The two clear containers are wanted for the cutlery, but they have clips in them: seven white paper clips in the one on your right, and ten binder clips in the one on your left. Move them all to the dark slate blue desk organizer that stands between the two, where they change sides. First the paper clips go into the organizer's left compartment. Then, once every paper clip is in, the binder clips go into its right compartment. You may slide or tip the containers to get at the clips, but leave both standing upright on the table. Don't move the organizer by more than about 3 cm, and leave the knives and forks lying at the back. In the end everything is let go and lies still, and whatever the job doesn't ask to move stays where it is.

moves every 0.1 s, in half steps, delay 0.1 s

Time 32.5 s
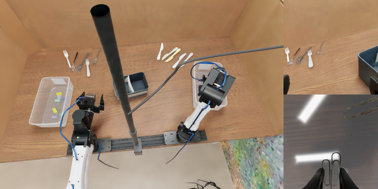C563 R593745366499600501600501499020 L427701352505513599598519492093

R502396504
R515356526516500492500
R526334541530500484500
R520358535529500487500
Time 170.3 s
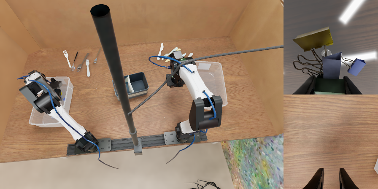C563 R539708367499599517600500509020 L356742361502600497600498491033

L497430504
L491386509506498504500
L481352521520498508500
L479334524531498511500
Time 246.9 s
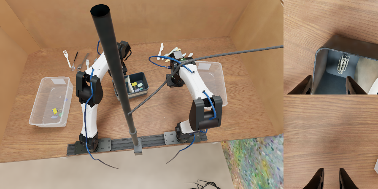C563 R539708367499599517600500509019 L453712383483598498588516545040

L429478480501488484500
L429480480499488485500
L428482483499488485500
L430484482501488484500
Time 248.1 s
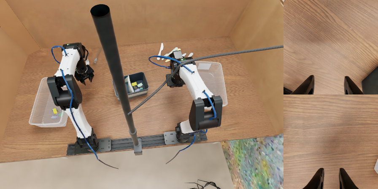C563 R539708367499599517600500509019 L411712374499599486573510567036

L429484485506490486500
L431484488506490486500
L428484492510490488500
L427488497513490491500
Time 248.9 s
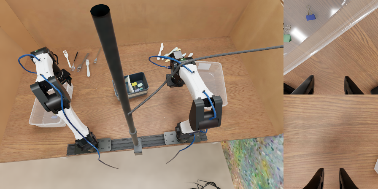C563 R539708367499599517600500509019 L383710365509599490560503580036

L426512500509490491500
L429524503508490489500
L445546503502492486500
L459558503497496486500
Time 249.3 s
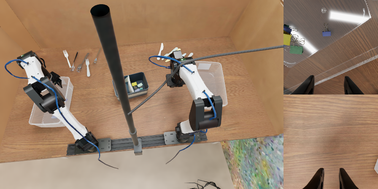C563 R539708367499599517600500509019 L370713363513599492554500584036

L478544509499498489500
L490540512500500491500
L495536516503500492500
L497540515502500490500
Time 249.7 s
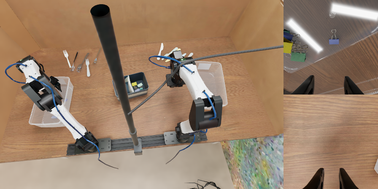C563 R539708367499599517600500509019 L367721362519597487552502585036

L497542515500500491500
L496536513501500493500
L494528514504500495500
L494522514504498495500
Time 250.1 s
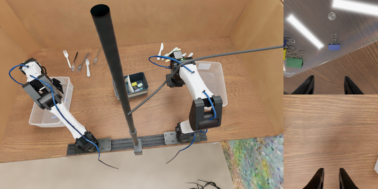C563 R539708367499599517600500509019 L367728362522596483553503585036

L497520511
L497524511
L497524511504498495500
L498524510
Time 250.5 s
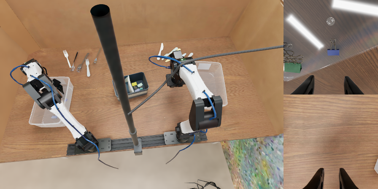C563 R539708367499599517600500509019 L367730362522596483553503585036

L501520506
L503516505
L505514504
L505514504
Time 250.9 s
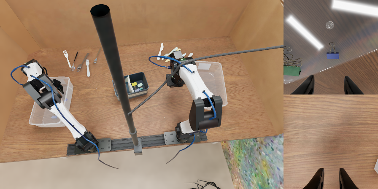C563 R539708367499599517600500509019 L366731363522596483553503585036

L505514504
L505512504502498495500
L504512503
L503508501
hold
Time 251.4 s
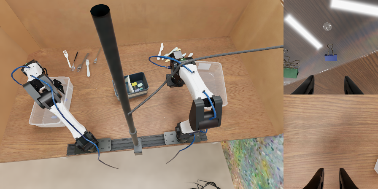C563 R539708367499599517600500509019 L366732363523596484552501585036

hold
hold
hold
L502512499501484502500
L505522497502468504500
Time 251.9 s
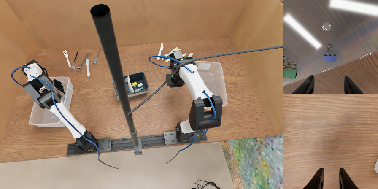C563 R539708367499599517600500509019 L366733364524596485552500585036

L510526493502452504500
L511514495501444506500
L505500502504456507500
L499486507505470509500
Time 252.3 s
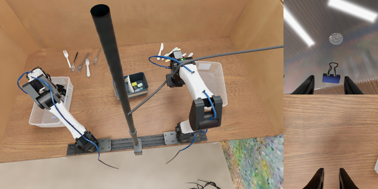C563 R539708367499599517600500509019 L369743362527596488535502594036

L496482509506482508500
L497488508504488507500
L496490506504492507500
L496494506504492507500
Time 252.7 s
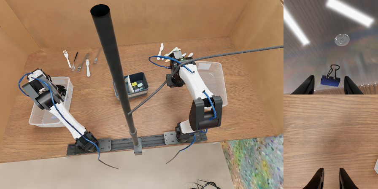C563 R539708367499599517600500509019 L369744362526596491528502596036

L496500506503494505500
L495506507503494505500
L496506506503494505500
L496506505501494506500
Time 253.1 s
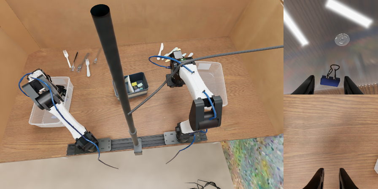C563 R539708367499599517600500509019 L369744362526596492527500596035

L497506504500496504500
L497504504500496504500
L497504504500496504500
L496506502500496504500
L496506502500496504500
L497504504498496505500
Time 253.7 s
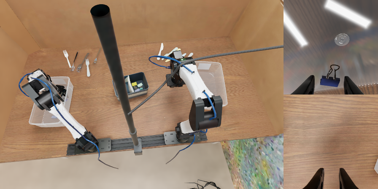C563 R539708367499599517600500509019 L369744362526596493527500596035

L497504504497496504500
L497504504497496504495
L496504505500496504495
L497504504497496504492
L498504501497496504492
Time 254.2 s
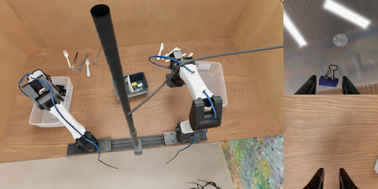C563 R539708367499599517600500509019 L369744363526596494526499597030

L498504501497498504492
L499504498497498504492
L499504498496500502492
L499504498496500502492
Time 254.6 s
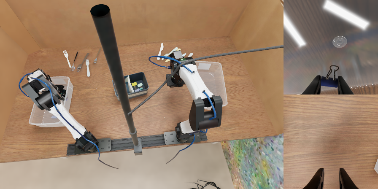C563 R539708367499599517600500509019 L369744363525597495525499597021

L499504498496500502495
L499504498496500502495
L499492498496500502506
L499480498
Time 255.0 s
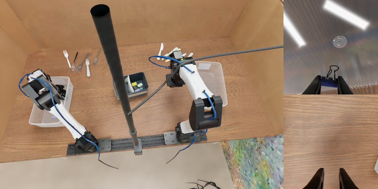C563 R539708367499599517600500509019 L369744363525597495524499597020

L497436499498500505500
L496394500500500509500
L486370512509502527500
L478358523521502545500
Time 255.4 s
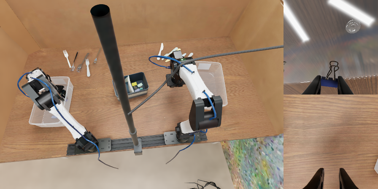C563 R539708367499599517600500509019 L370740360527596490524504597020

L480354522524502555500
L492364511519502555500
L497410499508500538500
L499446494502498521500
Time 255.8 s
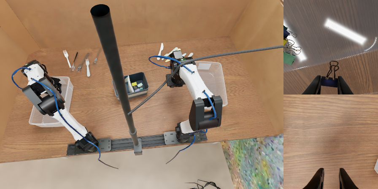C563 R539708367499599517600500509019 L367722364503600500525499597020

L499470494501498511500
L500474496502498508500
L502472499504500507500
L502472499504500507500
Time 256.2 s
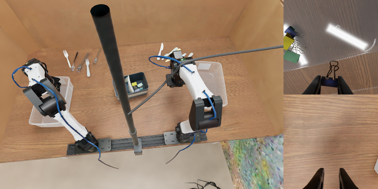C563 R539708367499599517600500509019 L367720363498600499524501597020

L503472501505502504500
L503476501
L503486501
L503494501
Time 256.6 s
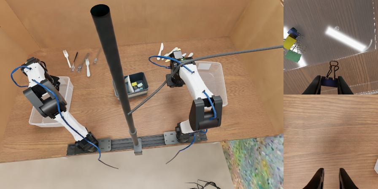C563 R539708367499599517600500509019 L367717363496600501524500597020

hold
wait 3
L499498503
L508470503
L516444501
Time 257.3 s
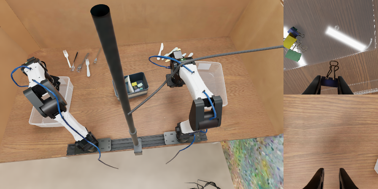C563 R539708367499599517600500509019 L368717362496600500524501597020

L537438506505506504500
L554444508505512506500
L572468501503514505500
L580490493499516503500
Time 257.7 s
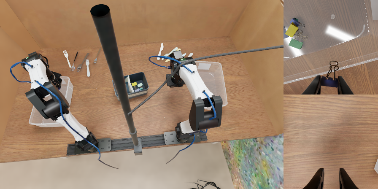C563 R539708367499599517600500509019 L375707363495600502531500595020

L582508485494514501500
L582514485494514501500
L582514485495514503500
L579512487495514503500
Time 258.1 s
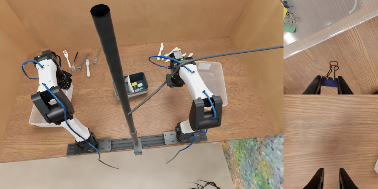C563 R539708367499599517600500509019 L390705362495600501542501591020

L578512489496514505500
L577514488496512505500
L577514488495512503500
L577512488496512505500
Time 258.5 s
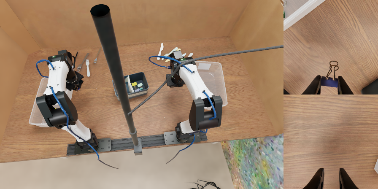C563 R539708367499599517600500509019 L405705360493600501552503585020

L577514488496512505500
L577514483496512505500
L575514484495510503500
L577514483493510504500
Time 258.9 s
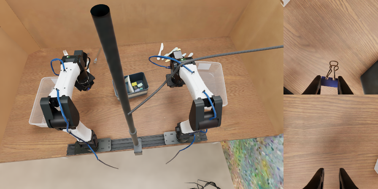C563 R539708367499599517600500509019 L419705360492600502562503578020

L575516484494510505500
L577516483494510505500
L574516482494510505500
L572516483492510506500
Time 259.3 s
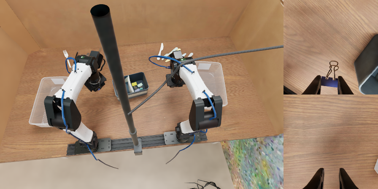C563 R539708367499599517600500509019 L434705359491600504570504571020

L573516489494510505500
L577516496495512507500
L578516503495512507500
L578516507495512507500
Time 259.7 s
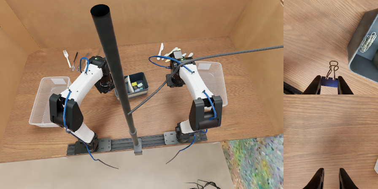C563 R539708367499599517600500509019 L448705356490599504578505562020

L577516510496512509500
L578516512497512508500
L579518518497512508500
L580518524497512508500
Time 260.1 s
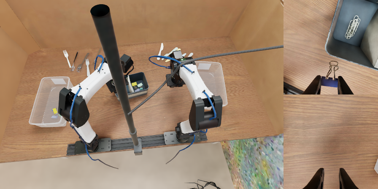C563 R539708367499599517600500509019 L462705356489599505584507553020

L577518528496512509500
L571520538496514509500
L566522549497514508500
L550524567501516506500
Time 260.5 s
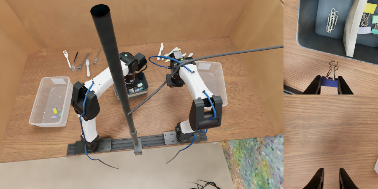C563 R539708367499599517600500509019 L475704361488599505589509546020

L538526577503520505500
L523532585503522505500
L518536587504524507500
L508556581498520510500
